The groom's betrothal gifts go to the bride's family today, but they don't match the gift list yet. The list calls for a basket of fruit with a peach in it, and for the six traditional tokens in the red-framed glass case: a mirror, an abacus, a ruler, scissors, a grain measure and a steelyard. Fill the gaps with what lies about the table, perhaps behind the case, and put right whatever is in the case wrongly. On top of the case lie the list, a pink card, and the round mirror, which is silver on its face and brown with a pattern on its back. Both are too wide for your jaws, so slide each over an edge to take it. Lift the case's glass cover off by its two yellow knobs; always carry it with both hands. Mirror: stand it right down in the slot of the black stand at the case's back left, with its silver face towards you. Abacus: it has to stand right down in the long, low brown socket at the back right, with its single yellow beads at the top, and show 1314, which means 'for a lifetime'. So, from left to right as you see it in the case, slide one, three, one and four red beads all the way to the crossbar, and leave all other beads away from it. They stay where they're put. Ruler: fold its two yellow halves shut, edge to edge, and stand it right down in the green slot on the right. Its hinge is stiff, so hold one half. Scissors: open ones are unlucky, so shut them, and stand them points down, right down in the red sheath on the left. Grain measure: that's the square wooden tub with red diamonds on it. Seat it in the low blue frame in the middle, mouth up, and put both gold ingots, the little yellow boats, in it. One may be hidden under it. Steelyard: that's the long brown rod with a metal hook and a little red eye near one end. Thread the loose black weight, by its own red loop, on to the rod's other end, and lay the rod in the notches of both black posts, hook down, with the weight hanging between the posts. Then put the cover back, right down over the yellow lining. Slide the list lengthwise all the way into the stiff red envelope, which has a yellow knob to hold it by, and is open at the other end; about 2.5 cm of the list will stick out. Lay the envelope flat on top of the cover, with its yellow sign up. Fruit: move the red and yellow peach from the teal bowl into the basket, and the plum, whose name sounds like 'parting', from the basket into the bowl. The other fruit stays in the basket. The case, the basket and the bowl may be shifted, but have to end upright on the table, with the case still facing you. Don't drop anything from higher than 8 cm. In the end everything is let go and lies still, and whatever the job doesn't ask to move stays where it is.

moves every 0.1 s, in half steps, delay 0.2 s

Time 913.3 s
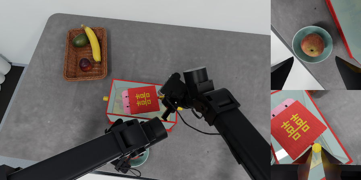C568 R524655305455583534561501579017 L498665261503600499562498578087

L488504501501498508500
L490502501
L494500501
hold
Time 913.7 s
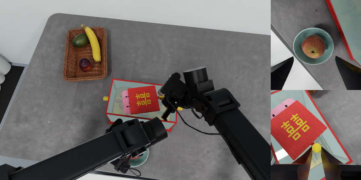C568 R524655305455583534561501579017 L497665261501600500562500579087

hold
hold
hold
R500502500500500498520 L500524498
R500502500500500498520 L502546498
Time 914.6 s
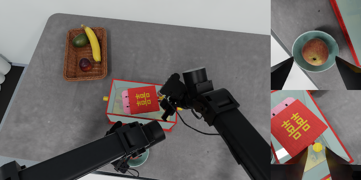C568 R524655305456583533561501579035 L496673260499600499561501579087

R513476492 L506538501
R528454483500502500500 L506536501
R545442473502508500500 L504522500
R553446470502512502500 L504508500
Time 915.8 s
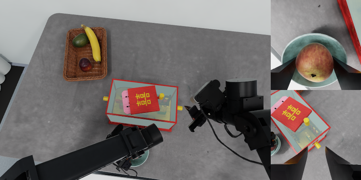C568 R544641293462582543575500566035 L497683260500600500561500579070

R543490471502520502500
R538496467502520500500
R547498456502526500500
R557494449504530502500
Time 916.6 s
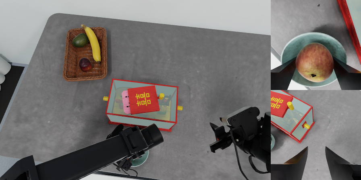C568 R563639277477579556592500539035 L497683260500600500561500579070

R542512445504530502500 L498440498
R528510463502522500500 L496448498
R517506476502514500500 L496446496
R514506482502512500500 L496438496
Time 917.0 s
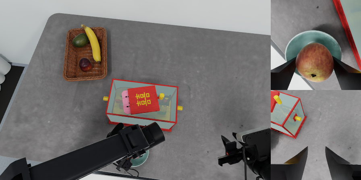C568 R571641267486578561598500522035 L497677261500600500561499579070

R516504480502514500500 L496424498
R511502487502510500500 L494422497
R505500493 L491422495
L491422495
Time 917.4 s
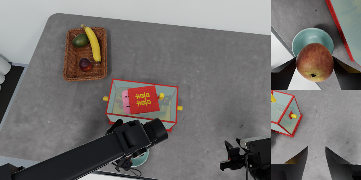C568 R573642264490577563599500515035 L498665261501600501561499579070

L491446495
L495454513500502502490
L501450530504502500490
L503440544506504497490
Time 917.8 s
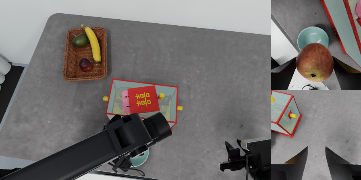C568 R574642263491577563599500514035 L498651261501600501561499579070

L499462526504504500490
L506476534508506497490
L520476548511506493490
L528468567517506488490
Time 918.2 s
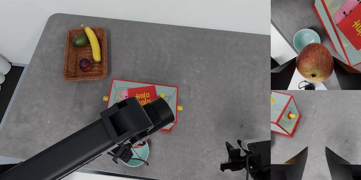C568 R574642263492577563599500513035 L499642268504600504562495579070

L520478548511504493490
L510486551511506495490
L507490564514506496490
L507488580517506494490
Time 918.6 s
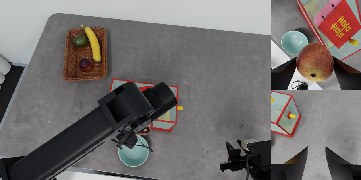C568 R574642263492577563599500513035 L503637278510599511562485577070

L506492556512506497490
L498498557512506501490
L489504566512508503490
L483506580515506504490
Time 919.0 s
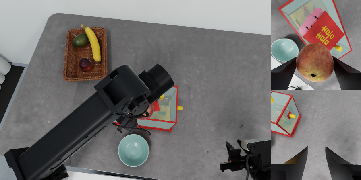C568 R574642263492577563599500513035 L504636289513597518563478574070

L489502560512506503490
L479506549509506507490
L466512552507508509490
L449518564506506515490
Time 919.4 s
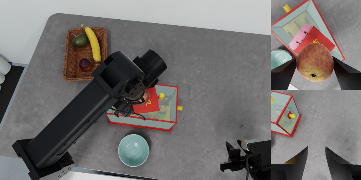C568 R574642263492577563599500513035 L501637301512597523566475571070

L463514547505506511490
L473512547509506509490
L477512559511508505490
L471510578515506504490
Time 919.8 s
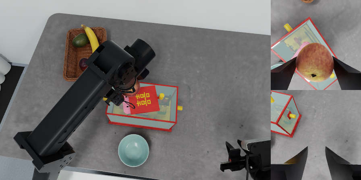C568 R574642263492577563599500513035 L493639310506597525569478569070

L479510559513504505490
L480510557513506505490
L477512563513506505490
L469516576515506506490
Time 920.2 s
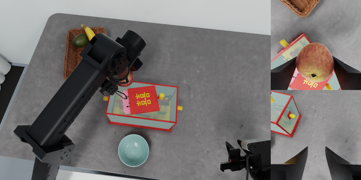C568 R574642263492577563599500513035 L488642320504595530570476567070

L475512559513504507490
L478510555513506507490
L473514562513506507490
L462518575515504508490
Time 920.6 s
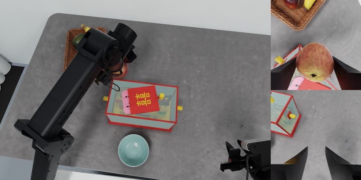C568 R574642263492577563599500513035 L483644330501594535572475564070

L472514556511502507490
L472514552511504507490
L466514556511504507490
L454518570515504508490
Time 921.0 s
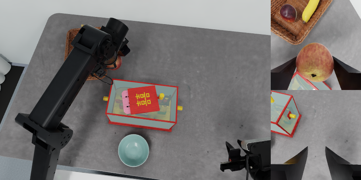C568 R574642263492577563599500513035 L476648341498591541575474561070

L466512554511502509490
L470512550511504509490
L461514549511504509490
L446520559513502511490
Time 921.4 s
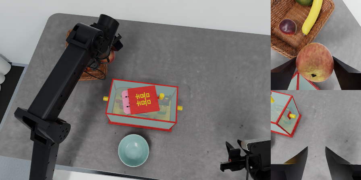C568 R574642263492577563599500513035 L469651350494589545576475560070

L459508549513502509490
L461506547513502509490
L457514547511504509490
L442520555512502513490
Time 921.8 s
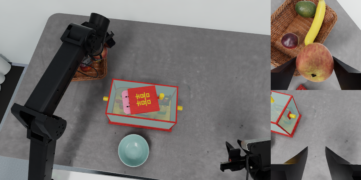C568 R574642263492577563599500513035 L461654357490587548577476559070

L455514543509502511490
L456514541509502511490
L454518542509502511490
L437522550512500513490
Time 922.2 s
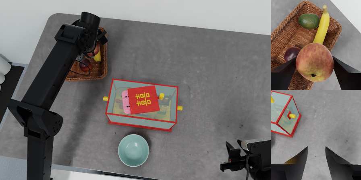C568 R574642263492577563599500513035 L451658365485584552579479557070

L452516538509500511490
L458520535509502509490
L458530537509502511490
L452530536509502511490
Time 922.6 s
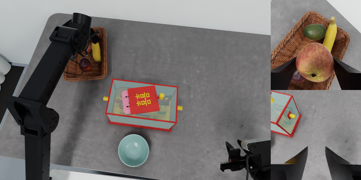C568 R574642263492577563599500513035 L441662370480581555580482557070

L467538528507500507490
L488544519506502503490
L500546514
L502530514
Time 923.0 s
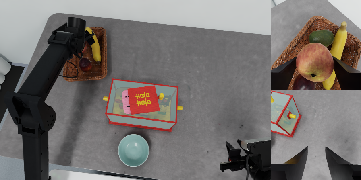C568 R574642263492577563599500513035 L433669374476579556581485556070

L502518516506502501490
L501518512
L501522510
L501518510
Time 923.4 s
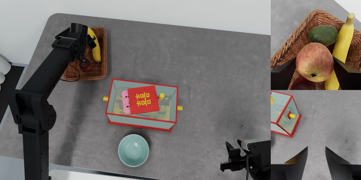C568 R574642263492577563599500513035 L433676375476579557582485556070

L501514510
L501514510
L501516510
L501516508
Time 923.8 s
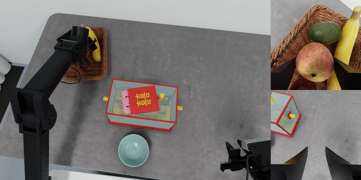C568 R574642263492577563599500513035 L433679375476579557582485556070

L501508508
L501504506
L502504504
L502506504
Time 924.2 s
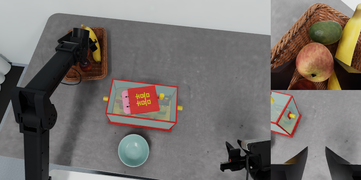C568 R574642263492577563599500513035 L433681375476578558582484556070

L502506504
L502504504
L502504502
L502504502
L502504502
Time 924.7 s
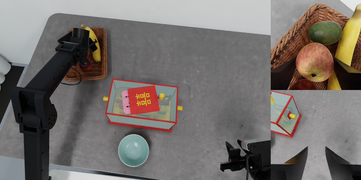C568 R574642263492577563599500513035 L433681376476578558582484555070

L502504500
L502504500
L502504500
hold
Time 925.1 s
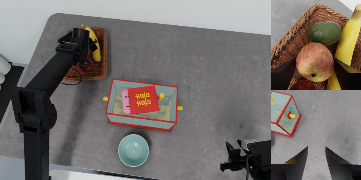C568 R574642263492577563599500513035 L433681376476577559582484555070

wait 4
L500502498500500500514
L500502498500500500513
L500500500500500500509
L498488504
L497484506
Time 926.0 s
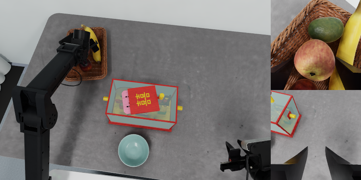C568 R574642263492577563599500513035 L434683375476579557582485555081

L496486504
L505468487
L511448471
L519438454498502500506
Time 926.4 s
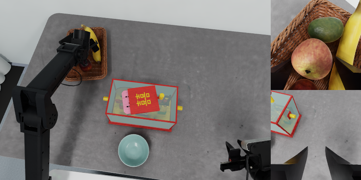C568 R574642263492577563599500513035 L434683375476578557582485555081

L522444445494504503506
L521464435487510506500
L519478435483514506500
L514488446483514506500
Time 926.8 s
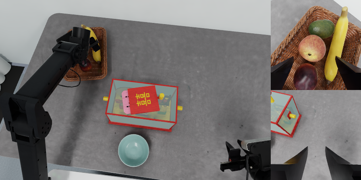C568 R574642263492577563599500513035 L438671367477578558584486553087

L511494456485514506500
L510498463487512506500
L508498465488512503500
L507496471490510503500
